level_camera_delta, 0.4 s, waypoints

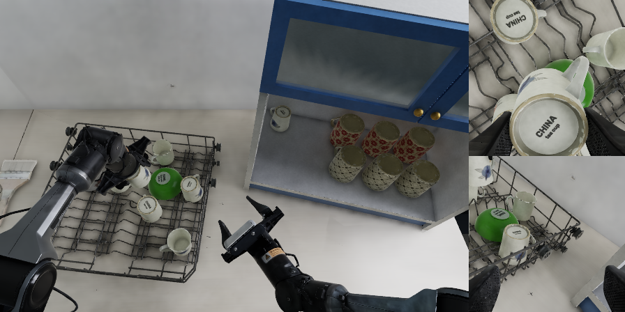R 36 675 252, -49 31 82, 75 -34 57, 81. L -232 692 366, -1 97 25, 58 -20 79, 54. Camera 871, 4 85 52, 100 -4 0

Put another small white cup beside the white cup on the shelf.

R497503504500500499501 L675475465509526487487
